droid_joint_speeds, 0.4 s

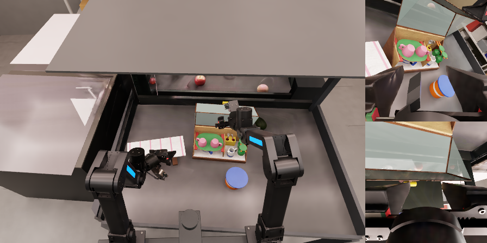R joints 3 115 64 15 -10 -1, 521 -182 370, 78 23 -59, -22 97 8, 61. L joints -7 109 27 54 39 161, 363 97 333, 60 -71 -38, -43 -68 59, 63. Camera -84 30 1219, 57 0 -82, -3 -100 -2

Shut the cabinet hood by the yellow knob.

[0.09, 0.26, 0.87, -0.82, 0.47, 0.28, 0.26, 0.00, 0.00, 0.00, 0.00, 0.00, 0.00, 0.24]
